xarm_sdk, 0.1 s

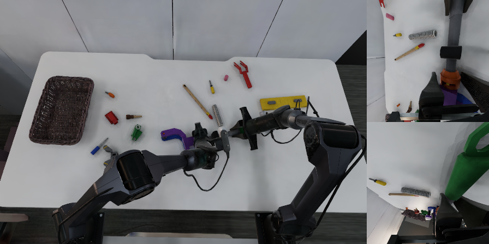R 340 -218 28, 9 55 -83, -94 -22 -25, 22. L 304 -80 35, 54 -3 -84, -82 -24 -52, 59. Camera -9 15 903, 41 -3 -91, -1 -100 3
right.set_servo_cartesian([339.8, -218.0, 27.7, -163.4, 29.8, -68.7])
right.set_gripper_position(187)
left.set_servo_cartesian([303.5, -80.3, 34.7, -148.2, -8.8, -79.3])
left.set_gripper_position(508)

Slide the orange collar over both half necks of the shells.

right.set_servo_cartesian([339.9, -218.1, 27.7, -163.4, 29.7, -68.8])
right.set_gripper_position(0)
left.set_servo_cartesian([301.2, -85.6, 34.9, -148.2, -8.8, -79.8])
left.set_gripper_position(460)
